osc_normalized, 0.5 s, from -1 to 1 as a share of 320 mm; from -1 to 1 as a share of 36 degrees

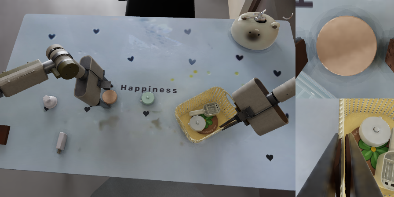R 427 -260 86, -26 59 -76, 86 51 11, 2. L 552 160 20, 0 -28 -96, -100 0 0, 79. Camera 196 -57 849, 39 7 -92, 5 -100 -5

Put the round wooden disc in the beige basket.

[0.000, 0.000, 0.000, 0.000, 0.000, 0.000, 1.00, 0.000, 0.001, 0.027, -0.001, 0.004, 0.007, 0.04]
